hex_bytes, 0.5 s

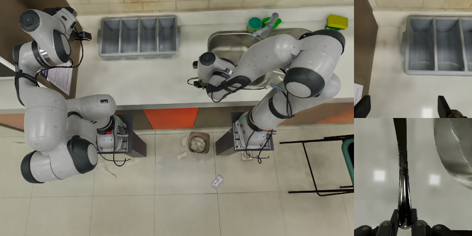R 155 1153 505, 9 99 6, 99 -10 11, 20. L -475 860 626, -1 89 45, 100 -1 4, 89. Camera 1241, -1 96 26, 100 1 0

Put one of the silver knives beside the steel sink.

6DE65C9327D380C8C1FF9800800800800800800000
